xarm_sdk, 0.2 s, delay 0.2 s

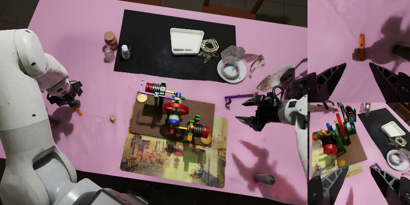R 519 -176 206, -2 54 -84, 100 5 1, 56. L 237 496 47, -1 11 -99, -93 36 5, 61. Camera 152 -5 960, 28 17 -95, 53 -85 0
right.set_servo_cartesian([519.4, -175.8, 205.7, 179.6, -33.0, 93.2])
right.set_gripper_position(598)
left.set_servo_cartesian([237.1, 496.3, 47.3, 177.1, 5.8, -111.3])
left.set_gripper_position(655)

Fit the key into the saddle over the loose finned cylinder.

right.set_servo_cartesian([519.4, -175.7, 206.0, 179.6, -33.0, 93.2])
right.set_gripper_position(591)
left.set_servo_cartesian([222.1, 492.1, 46.3, 177.3, 4.2, -111.8])
left.set_gripper_position(645)
